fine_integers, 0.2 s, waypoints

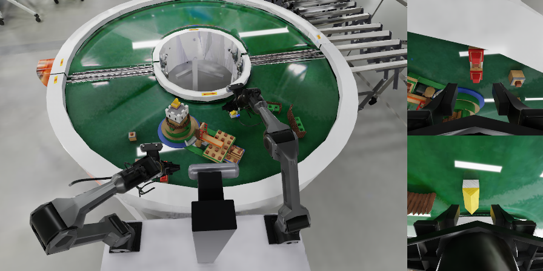R 566 -172 71, 46 16 -87, -29 96 2, 52. L 210 166 123, 41 -1 -91, -4 100 -3, 50. Camera -181 28 920, 57 -4 -82, -5 -100 1
56628,-17180,7096,-3840,26138,1249,5238,21045,16578,12311,-636,27223,-300,5034

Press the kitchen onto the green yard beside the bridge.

58162,-18652,8096,-4118,25468,556,5305,21087,16582,12332,-754,27282,-315,5080
